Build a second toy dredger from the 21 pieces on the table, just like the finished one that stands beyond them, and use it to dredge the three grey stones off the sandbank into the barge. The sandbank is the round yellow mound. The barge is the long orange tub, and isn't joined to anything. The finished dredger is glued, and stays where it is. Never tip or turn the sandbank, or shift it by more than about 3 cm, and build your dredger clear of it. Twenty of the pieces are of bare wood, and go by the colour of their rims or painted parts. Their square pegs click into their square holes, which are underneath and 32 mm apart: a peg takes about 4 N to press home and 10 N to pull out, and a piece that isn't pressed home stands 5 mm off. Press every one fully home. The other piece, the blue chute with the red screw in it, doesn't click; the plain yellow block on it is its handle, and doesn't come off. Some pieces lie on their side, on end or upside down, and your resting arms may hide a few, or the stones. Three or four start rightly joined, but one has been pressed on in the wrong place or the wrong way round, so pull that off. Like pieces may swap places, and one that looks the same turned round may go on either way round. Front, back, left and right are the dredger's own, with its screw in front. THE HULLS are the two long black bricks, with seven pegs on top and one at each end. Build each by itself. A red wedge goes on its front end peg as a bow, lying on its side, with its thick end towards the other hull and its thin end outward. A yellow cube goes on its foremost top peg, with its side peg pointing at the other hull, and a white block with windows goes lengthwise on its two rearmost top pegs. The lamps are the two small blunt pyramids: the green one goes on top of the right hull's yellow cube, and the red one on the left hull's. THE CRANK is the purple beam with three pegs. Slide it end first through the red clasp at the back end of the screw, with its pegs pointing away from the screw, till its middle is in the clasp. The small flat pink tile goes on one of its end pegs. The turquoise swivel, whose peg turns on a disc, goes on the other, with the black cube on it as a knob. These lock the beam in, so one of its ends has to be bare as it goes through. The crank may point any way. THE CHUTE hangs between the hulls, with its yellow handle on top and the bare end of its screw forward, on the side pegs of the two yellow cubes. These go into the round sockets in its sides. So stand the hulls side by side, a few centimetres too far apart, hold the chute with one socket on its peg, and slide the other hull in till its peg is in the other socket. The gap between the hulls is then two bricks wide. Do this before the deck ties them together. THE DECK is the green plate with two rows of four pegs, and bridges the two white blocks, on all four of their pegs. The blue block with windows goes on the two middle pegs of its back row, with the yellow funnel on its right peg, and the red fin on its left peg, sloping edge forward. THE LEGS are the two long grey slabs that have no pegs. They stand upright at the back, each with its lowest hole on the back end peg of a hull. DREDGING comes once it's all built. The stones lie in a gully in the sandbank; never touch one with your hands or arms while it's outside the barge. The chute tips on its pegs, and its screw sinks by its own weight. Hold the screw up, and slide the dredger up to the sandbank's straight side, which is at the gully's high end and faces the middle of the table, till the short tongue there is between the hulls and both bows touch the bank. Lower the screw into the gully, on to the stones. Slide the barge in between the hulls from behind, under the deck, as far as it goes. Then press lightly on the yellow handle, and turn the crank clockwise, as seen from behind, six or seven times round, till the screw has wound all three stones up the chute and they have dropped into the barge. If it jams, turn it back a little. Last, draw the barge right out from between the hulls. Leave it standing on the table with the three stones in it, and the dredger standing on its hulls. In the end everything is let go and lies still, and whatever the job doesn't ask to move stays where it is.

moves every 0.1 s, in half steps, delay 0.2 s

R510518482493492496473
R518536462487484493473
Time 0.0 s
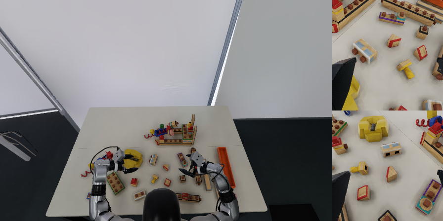C547 R521700345422543545550501586083e569703289 L458710349585542532542482411083e425702290

R526550447486478492485
R526548445489476494500
R526540447491476494500
R525538449496476493500
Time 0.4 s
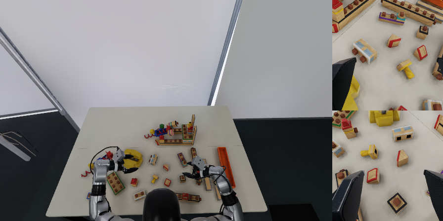C547 R525708338420549534543508590057e571703284 L458710349585542532542482411083e425702290

R525544449497474492500
R526548447499474493500
R518528467500482494500
R512534467504484490500
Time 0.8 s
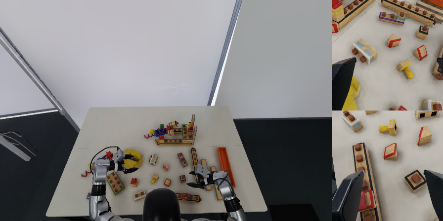C547 R529717328417553519529512595057e573703276 L458710349585542532542482411083e425702290

R514546460506484486500
R515556453506482483500e507486459
R508532472506488489500e510480476
R503528477507488490500
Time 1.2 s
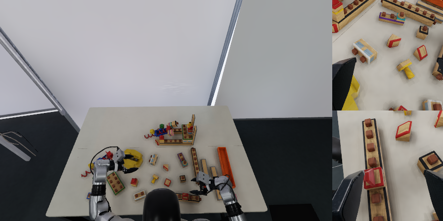C547 R532725321420559511521511597057e574703270 L458710349585542532542482411083e425702290

R500528477506492491500
R503534475506492489500
R501530479506492489500
R500520486504494493500
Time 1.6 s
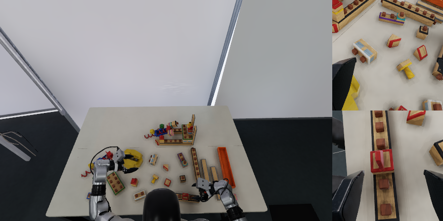C547 R533731317424564508515506599057e575701266 L458710349585542532542482411083e425702290

R497518489503494494500e504488496
R496516490501496496500e504488499
R494516489500496494500
R493516490501496496500
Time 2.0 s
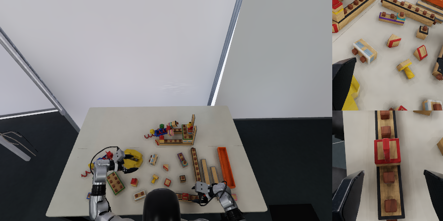C547 R533735315427568507512502599057e575701264 L458710349585542532542482411083e425702290

R494516489501496493500
R496516490501496493500
R494512492
R497506494
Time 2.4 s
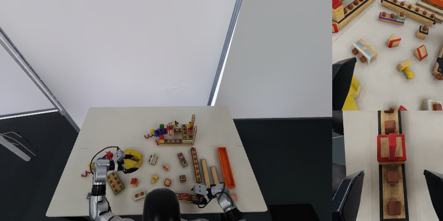C547 R532738314429570507510501599057e575700264 L458710349585542532542482411083e425702290

R497502494
R499500496
R499500496
R499500496
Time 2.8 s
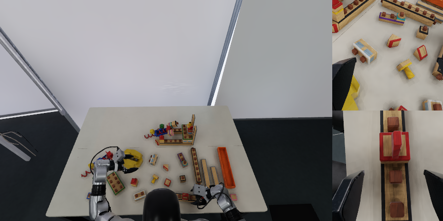C547 R532739313430571506510501600057e575700264 L458710349585542532542482411083e425702290

hold
hold
hold
hold
hold
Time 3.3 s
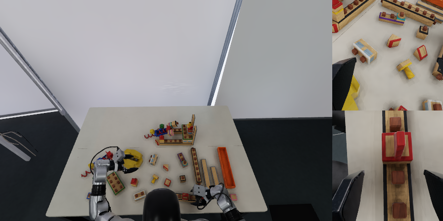C547 R532739313430571506509501600057e575701264 L458710349585542532542482411083e425702290

R489516506501498501500
R475530512
R468540507
R469544500
R475538497 Le490486493
R479530499 Le490484493
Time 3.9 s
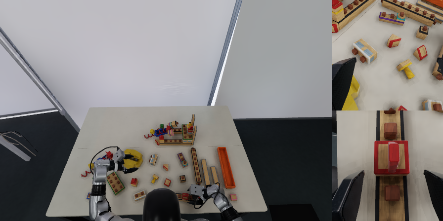C547 R528743314429570507508499600057e574704266 L458710349585542532542482411083e425702290

R487518496
R494510497
R497504497499498499462
R497502497500498500462
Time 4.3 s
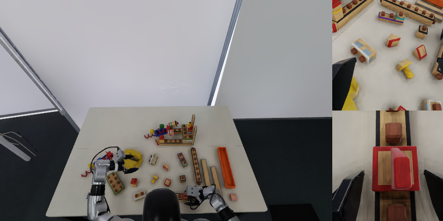C547 R525747314430571506508500600057e572707267 L458710348585542531542482411083e424701289

R497502497500498500476
R499502499500498500489
R499502499499498501489
R499502499499500501489
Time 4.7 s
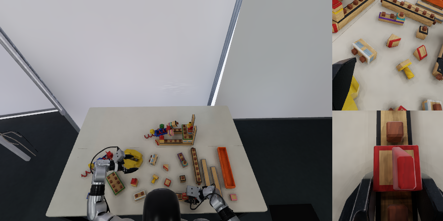C547 R525747314430571506508500600031e572707268 L458710348585542532542482411083e423701289

L525510486499502496460
L552522470497506492460
L586534450497510486461
L603536444498510484480
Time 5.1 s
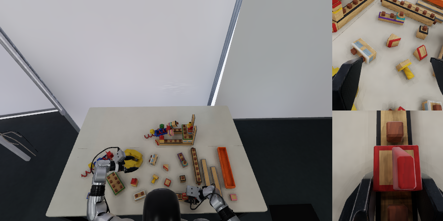C547 R525747314430571505507500600031e572707268 L460711347585542531542481411060e424702288

L613540437500514483492
L614540435501516484500
L615544431507526487500
L617546427513534487500
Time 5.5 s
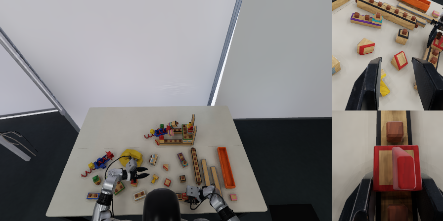C547 R525747314430571505507500600031e572707268 L477719338591534525534475409031e427712283

L615548428521536493500
L615548428525538497500
L608544433527534501500
L598542437524532501500
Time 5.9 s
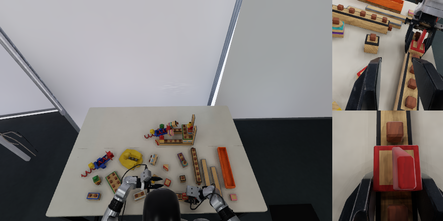C547 R525747314430571505507500600031e572707268 L498726326596525510515480403031e435721280

L582534451521526501500
L570528460520524503500
L544518473513516501500
L524510481506510500500
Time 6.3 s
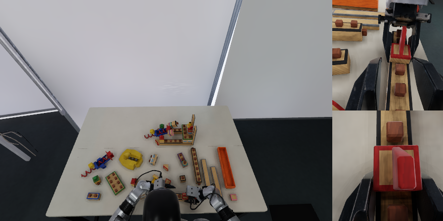C547 R524747314430571505507500600031e572707268 L513732317597525496498494400031e441725280

L510502487
L508500489
L508498489
L510498490
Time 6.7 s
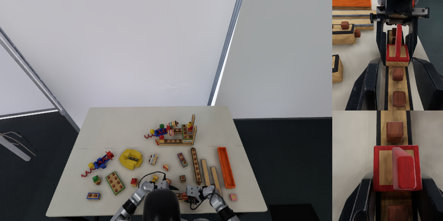C547 R524747314430571505507500600031e572707268 L516734316596527493494498400031e443725282

L506498491
L504500493
L501500496
hold
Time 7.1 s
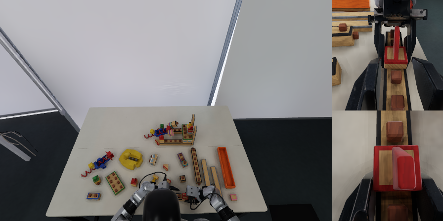C547 R524747314430571505507500600031e572707268 L517734315596526492493499400031e444726282

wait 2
L518506498
L537512497503500500500
L544518498
L538518501
